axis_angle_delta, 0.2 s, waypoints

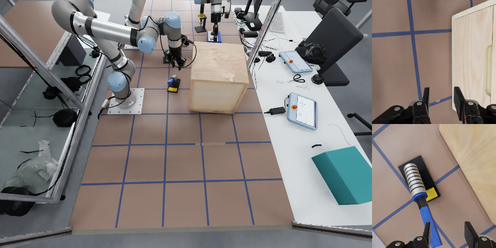R 393 -291 263, 2 4 -100, 81 -58 -1, 46. L 692 50 234, 8 -47 -88, -10 -88 46, 34. Camera 424 -1124 996, 2 48 -88, 100 -2 2

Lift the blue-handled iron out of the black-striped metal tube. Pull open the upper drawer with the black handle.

right position: -4.6 -1.5 -6.6; rotation: 0.08 -0.04 1.00 23.9
left position: -1.2 -10.0 4.0; rotation: -0.82 0.53 -0.22 10.9; gripper: 3.4
